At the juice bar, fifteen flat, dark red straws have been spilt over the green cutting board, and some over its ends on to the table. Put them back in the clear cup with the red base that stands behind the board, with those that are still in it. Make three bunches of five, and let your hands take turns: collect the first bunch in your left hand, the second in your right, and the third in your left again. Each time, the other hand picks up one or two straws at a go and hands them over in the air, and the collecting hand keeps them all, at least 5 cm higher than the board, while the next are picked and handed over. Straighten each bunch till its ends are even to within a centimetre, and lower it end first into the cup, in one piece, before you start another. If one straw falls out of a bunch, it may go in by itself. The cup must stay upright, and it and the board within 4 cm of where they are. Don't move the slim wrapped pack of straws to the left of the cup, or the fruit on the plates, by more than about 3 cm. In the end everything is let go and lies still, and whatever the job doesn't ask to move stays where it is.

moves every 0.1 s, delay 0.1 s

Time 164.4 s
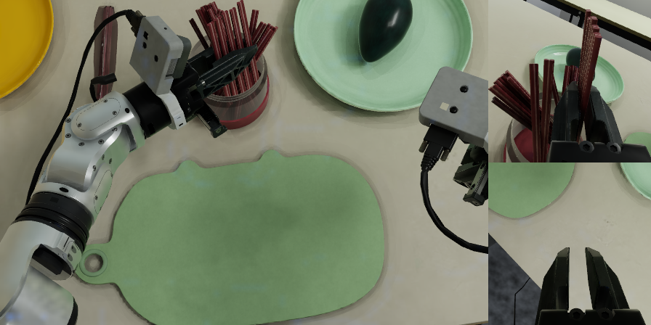C569 R548680317471594517548499588014e571630267 L501685353582505558557477421010e453670284

L500505498
L500505498
L501504497
L501502498
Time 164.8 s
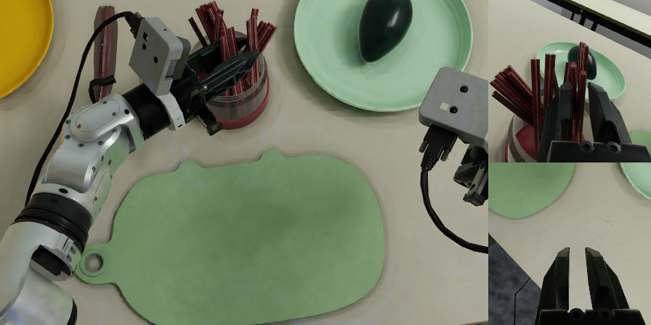C569 R548680317471594517548499588014e571630267 L501686353581506558558477422016e453670284

hold
hold
hold
hold
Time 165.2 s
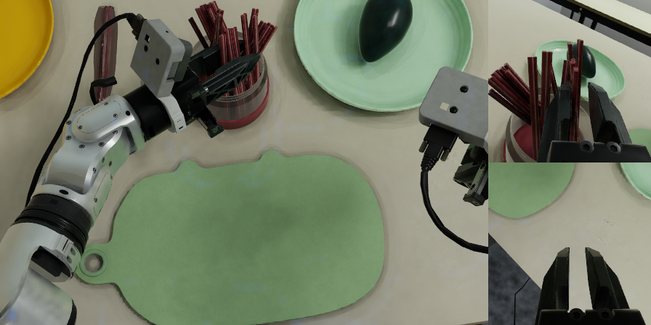C569 R548680317471594517548499588014e571630267 L501686352581507558557477421016e452670283

L498492501
L496483501
L486471497
L479463492
L464470480500501497500
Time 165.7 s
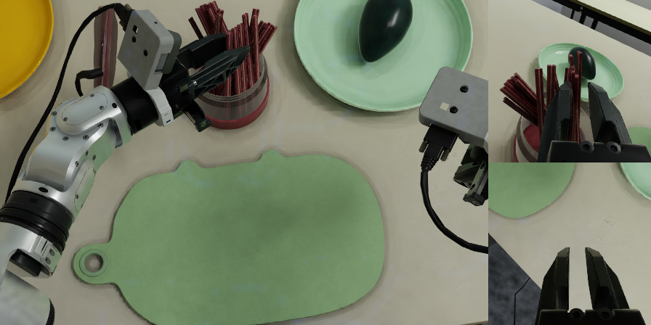C569 R548680317471594517548499588014e571630267 L497681352581509558558479421016e447669282

L456480469500502496500
L446489462501501496500
L443491460502502496500
L444492463503501496500
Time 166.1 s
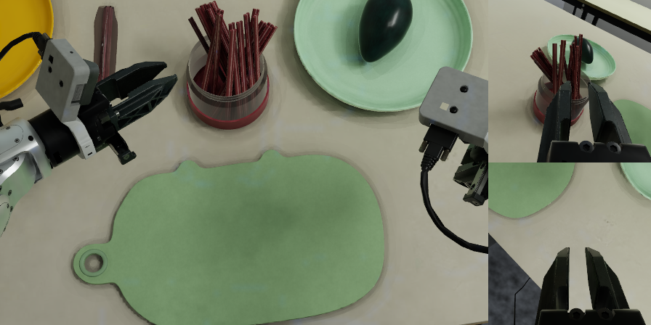C569 R548680317471594517548499588014e571630267 L478679340581511558559477422016e432668270

L446492468504501496500
L455493475504500496500
L461493482504499497500
L473494493503498498500
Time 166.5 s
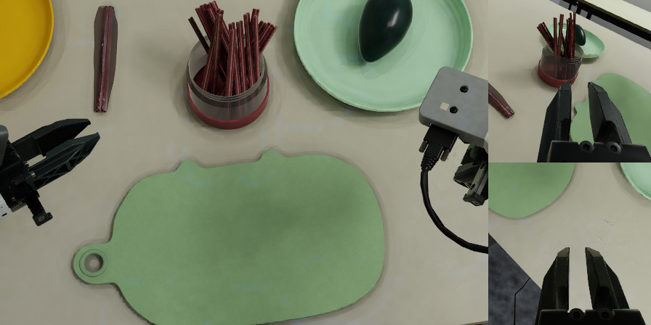C569 R548680317471594517548499588014e571630267 L462680327583508555556476420016e423666258

L483494500502497499500
L490495503501497499500
L492496503501497499500
L493497502
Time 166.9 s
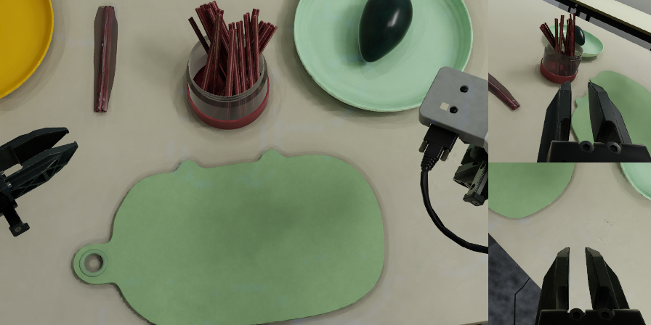C569 R548680317471594517548499588014e571630267 L459679325583507555555477420016e422665256

L493497502
L494498502
L495499502
L497500501
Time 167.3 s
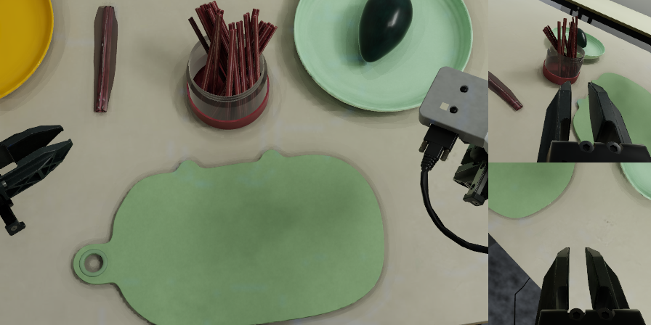C569 R548680317471594517548499588014e571630267 L457679326582506557557477421016e422665255

hold
hold
hold
hold
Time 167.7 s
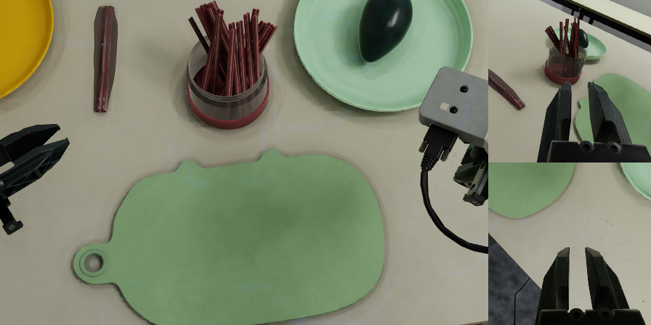C569 R548680317471594517548499588014e571630267 L457679326582506558557477421016e422665255

hold
hold
hold
hold
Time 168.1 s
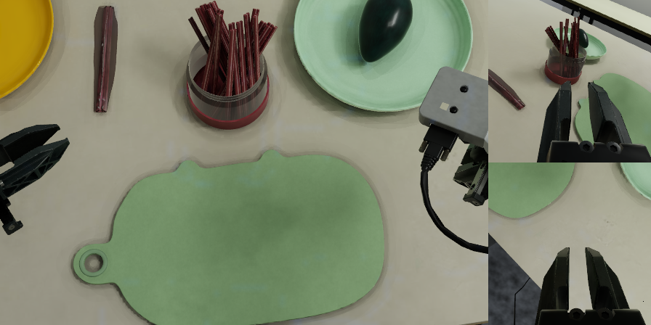C569 R548680317471594517548499588014e571630267 L457679326582506558557477421016e422665255

hold
hold
hold
hold
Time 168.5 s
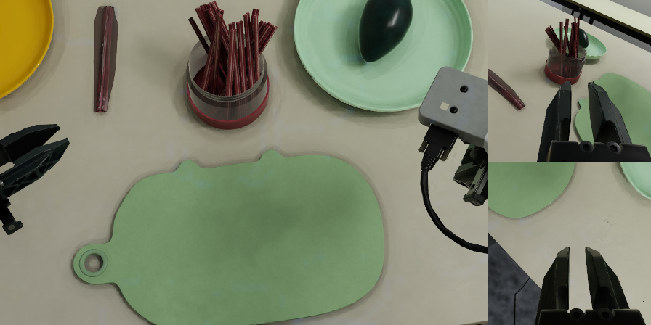C569 R548680317471594517548499588014e571630267 L457679326582506558557477421016e422665255

hold
hold
hold
hold
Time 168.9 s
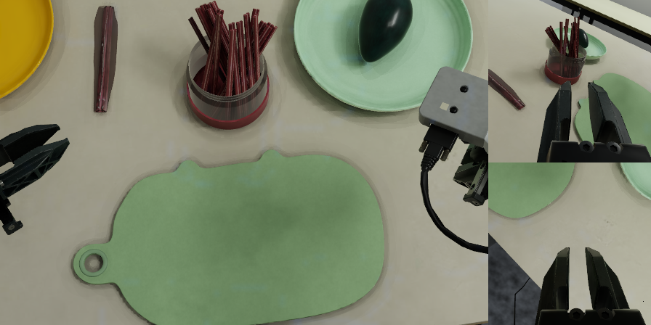C569 R548680317471594517548499588014e571630267 L457679326582506558557477421016e422665255

done
